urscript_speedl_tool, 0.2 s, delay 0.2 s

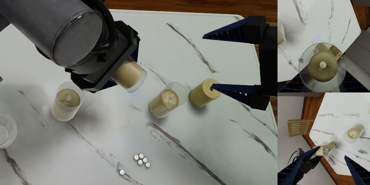R 300 474 258, -63 71 32, 51 69 -51, 103. L 161 554 256, 54 82 20, 52 -51 69, 51. Camera 716, 30 89 35, 95 -32 0

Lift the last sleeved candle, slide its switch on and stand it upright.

speedl(in_tool([-0.057, -0.048, 0.052, 0.17, -0.19, 0.59]), a=5) # right
rq_move(0) # right
speedl(in_tool([0.001, 0.038, -0.055, -0.17, -0.45, -0.51]), a=5) # left
rq_move(232) # left
